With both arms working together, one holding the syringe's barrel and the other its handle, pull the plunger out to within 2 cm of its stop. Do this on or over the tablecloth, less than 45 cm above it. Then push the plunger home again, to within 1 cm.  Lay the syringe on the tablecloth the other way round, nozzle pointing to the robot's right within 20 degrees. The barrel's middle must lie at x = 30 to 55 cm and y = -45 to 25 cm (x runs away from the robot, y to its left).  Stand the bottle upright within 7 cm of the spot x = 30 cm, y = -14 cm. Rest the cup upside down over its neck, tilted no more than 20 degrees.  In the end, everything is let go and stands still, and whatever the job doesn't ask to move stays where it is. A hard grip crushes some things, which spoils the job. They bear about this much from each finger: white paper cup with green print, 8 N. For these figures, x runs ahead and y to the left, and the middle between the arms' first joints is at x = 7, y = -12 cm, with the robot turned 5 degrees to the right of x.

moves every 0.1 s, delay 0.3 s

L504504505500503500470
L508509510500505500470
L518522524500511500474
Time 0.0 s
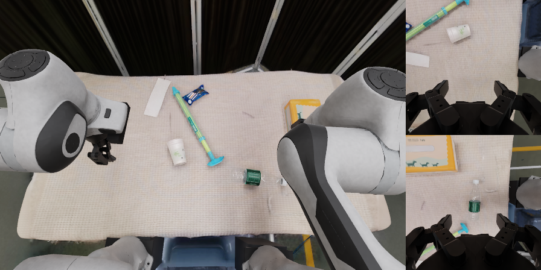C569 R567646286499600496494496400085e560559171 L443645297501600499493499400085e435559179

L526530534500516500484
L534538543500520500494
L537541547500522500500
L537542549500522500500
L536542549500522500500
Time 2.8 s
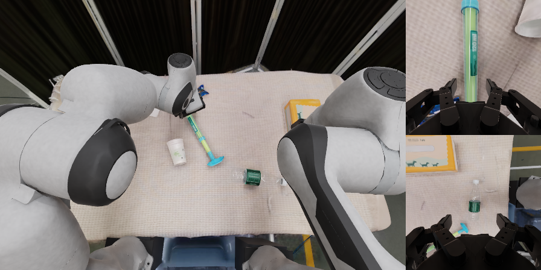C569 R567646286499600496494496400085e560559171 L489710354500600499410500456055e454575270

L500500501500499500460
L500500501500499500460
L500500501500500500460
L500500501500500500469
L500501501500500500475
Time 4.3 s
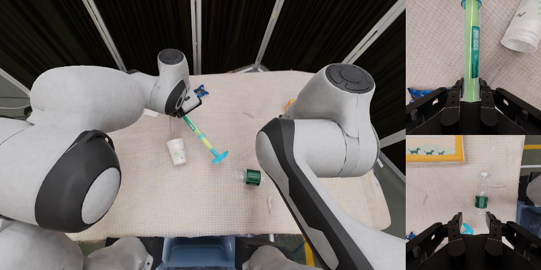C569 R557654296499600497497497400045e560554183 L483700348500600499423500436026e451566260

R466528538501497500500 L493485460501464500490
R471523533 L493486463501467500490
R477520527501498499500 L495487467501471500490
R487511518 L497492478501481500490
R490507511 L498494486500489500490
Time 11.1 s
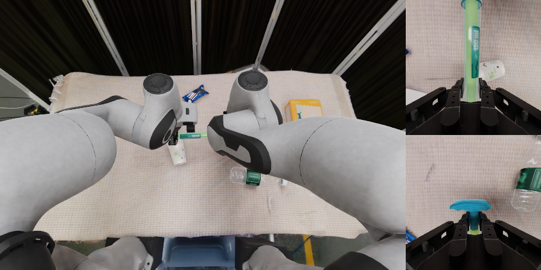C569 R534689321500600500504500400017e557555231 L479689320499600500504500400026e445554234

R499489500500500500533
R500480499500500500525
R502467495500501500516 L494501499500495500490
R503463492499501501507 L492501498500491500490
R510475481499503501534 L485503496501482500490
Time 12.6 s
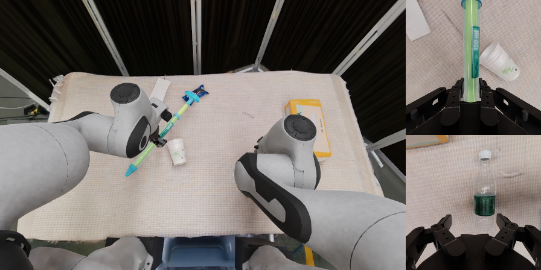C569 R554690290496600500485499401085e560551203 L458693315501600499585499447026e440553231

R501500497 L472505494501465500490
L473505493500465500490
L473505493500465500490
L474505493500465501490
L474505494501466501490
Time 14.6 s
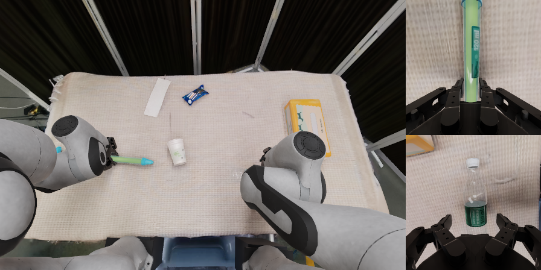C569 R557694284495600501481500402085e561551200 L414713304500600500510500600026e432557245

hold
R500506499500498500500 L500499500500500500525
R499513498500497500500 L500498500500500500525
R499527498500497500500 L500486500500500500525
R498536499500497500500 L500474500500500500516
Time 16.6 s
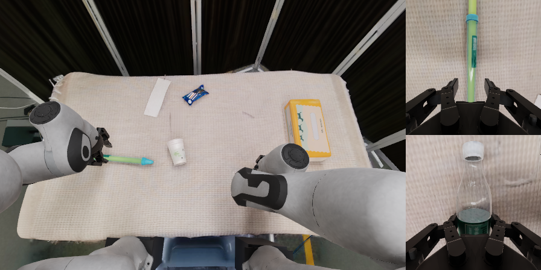C569 R557711283494600501487500401056e559553225 L414695304500600500509500600050e432552224

R500487500 L513500502500507500535
R498474498499504498490 L529499505499515498531
R497465497499507496490 L540499507499521497522
R492467494498513490490 L554499510499527496513
R488474492496518486490 L560500511499531496500
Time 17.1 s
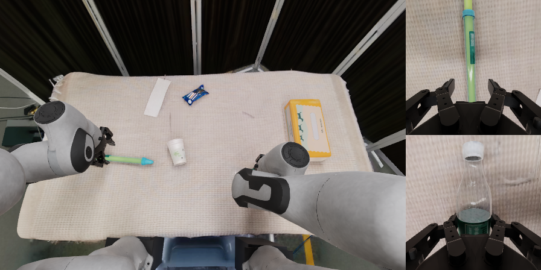C569 R556708283495600501486500401056e559553221 L418695305500600500518500598068e433552224

R484486491493523482490 L563501512497533496500
R483490493492527482490 L562501513497533496500
R483492493490528482490 L561500514497532497500
R483493492488527483490 L562500512496532497500
R482492493486527484490 L554501511496528498500
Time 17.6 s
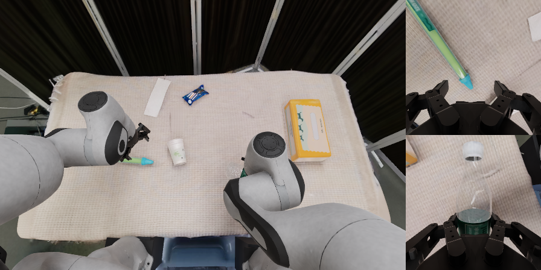C569 R551696280511599494460499408056e556551203 L443694308504600496562500579085e437552227

R482492494485527486490 L547501511497524498500
R482491494484527488490 L529501507498516498500
R482491493483528489490 L519501504498510499500
R480491492482528491490 L506500503499504499500
R480491493481527493490 L502501502
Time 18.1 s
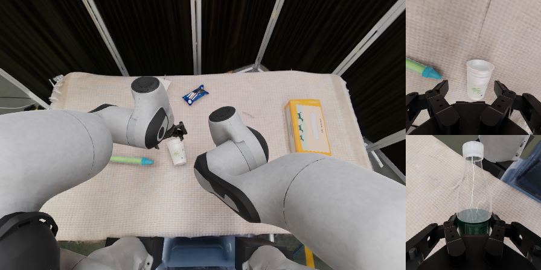C569 R539693275527587458417499444056e554553223 L474694314504599488595500532085e445554237

R480490493481527496490
R480490493480527497490
R479490493480528500490
R480491493480528501490
R480491493481528503490
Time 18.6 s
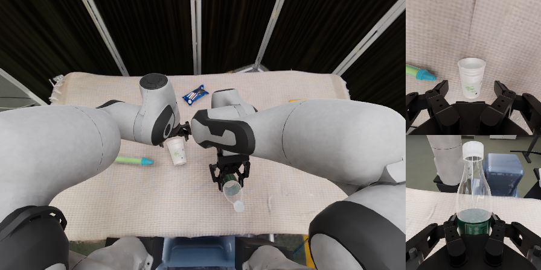C569 R528689270506563423400499492056e559561245 L477694315504599487596500526085e446555239

R479490492482527505490
R478491493483527508490e508507509
R480491492483527509490e507506507
R481495493485525510490
R481499493487523510490
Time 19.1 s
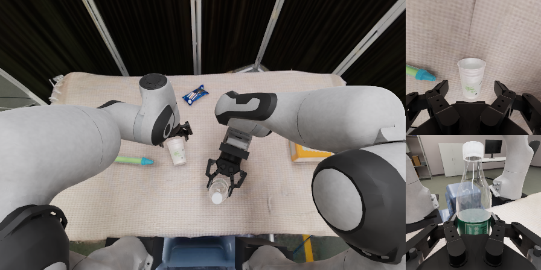C569 R516685266460532414409500542056e566569256 L477695315504599487596500527085e446555239

R487507496492518508490
R492514497495512506490
R496516499498505503490
R498515500e496512512
R501509502e493505506
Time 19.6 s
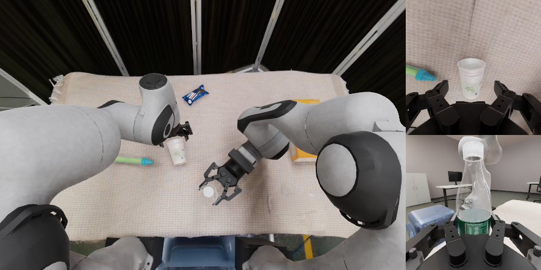C569 R507686263426504433433500575056e572574262 L477695315504599487596500527085e446555239

R501503501
hold
R502499501
R502499501
R501498501
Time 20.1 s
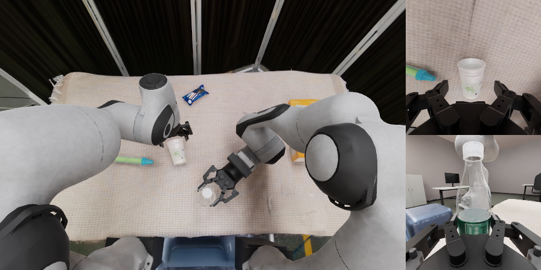C569 R506692263424502435435500576056e571579267 L477695315504599487596500527085e446555239

R501498501
R501498500
R501498500
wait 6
R500500500500500500529 L500504499
R500500500500500500529 L500508499
R504500503500500500529 L501520498
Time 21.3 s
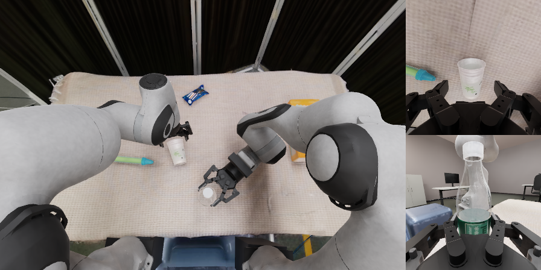C569 R506692263424502435435500576056e571579266 L477695315504599487596500527085e446555239

R507500506500500500522 L501528496500501500500
R518500516500500500513 L501535495
R527500524500500500505 L501535496
R534500529 L502528497
R534500529e506511508 L502522497
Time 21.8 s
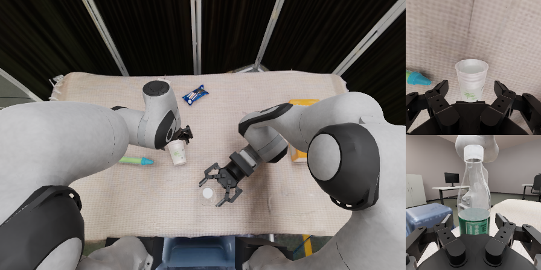C569 R508692264424502436435500576080e572579266 L477701314504599486597500526085e448557244

R523501521e500509508 L502511498
R513501513 L501506499
R503502504
R502502501
L500501500501500500474
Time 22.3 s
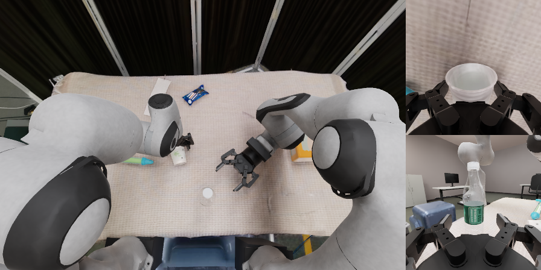C569 R523691277423502436436500577084e576582268 L478715312504599486597500526085e451562254

L500501500501500500474
L500501499500500500477
Re494501502 L500501499500500500487
Re493500502
hold
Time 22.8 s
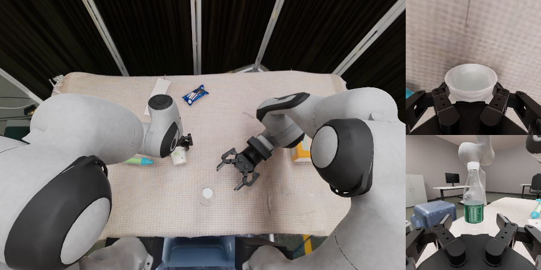C569 R524691278423502436436500577084e576583269 L478715313504599487597500526066e451562254

hold
hold
hold
hold
hold
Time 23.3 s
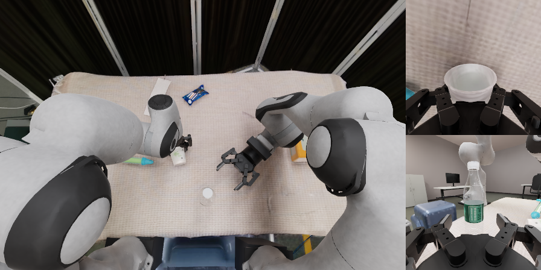C569 R524691278424502435435500576084e575583269 L478715312504599486597500526059e451562254

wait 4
L501495500
L501489500
L502475497498500500500
L502464494495498499500
L504459493493497498500
L505461493492497498500
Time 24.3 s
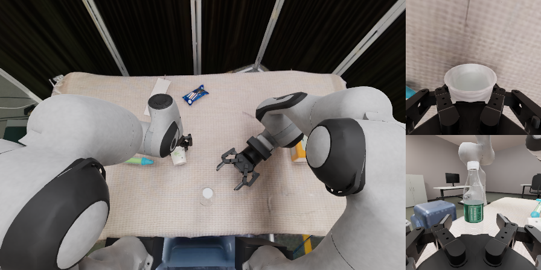C569 R524692278424502436435500576084e575583269 L478713312504599486597500525059e451561252

L504474493493498498500
L504483494494498498500
L501494497497499499500
L500497500
L500498501
